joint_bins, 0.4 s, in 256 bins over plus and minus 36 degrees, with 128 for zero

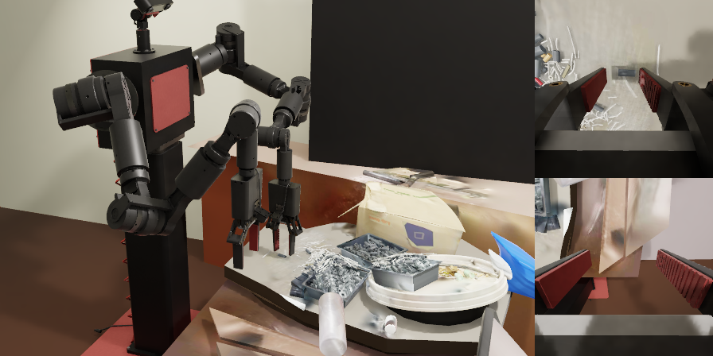R joints -71 62 126 -111 44 143 16, 433 -435 217, -2 1 -100, -1 -100 -1, 86. L joints 8 90 -3 -65 -81 72 15, 381 6 30, 1 -1 -100, -97 24 -1, 47. Camera 937 -1676 912, -32 88 -34, 94 34 0

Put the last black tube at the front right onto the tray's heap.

128 128 128 128 128 128 128 255 128 129 129 128 127 127 128 134
